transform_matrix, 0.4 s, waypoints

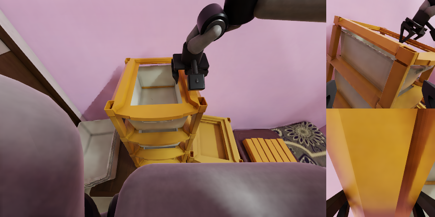R 434 -23 484, 27 0 -96, -4 100 -1, 63. L 239 333 475, 73 -67 14, -67 -68 29, 89. Base. Camera 64 59 721, 69 1 -72, 0 -100 -1
right matrix: -0.962 -0.038 0.270 0.434 -0.039 0.999 0.000 -0.023 -0.270 -0.010 -0.963 0.484; gripper: 0.063
left matrix: 0.098 -0.674 0.732 0.239 0.309 -0.679 -0.666 0.333 0.946 0.291 0.142 0.475; gripper: 0.089
base: 0.000 0.000 0.000

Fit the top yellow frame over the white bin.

right matrix: -0.962 -0.043 0.268 0.434 -0.043 0.999 0.007 -0.023 -0.268 -0.005 -0.963 0.477; gripper: 0.052
left matrix: 0.099 -0.673 0.733 0.239 0.312 -0.679 -0.665 0.334 0.945 0.294 0.143 0.475; gripper: 0.090
base: 0.000 0.000 0.001
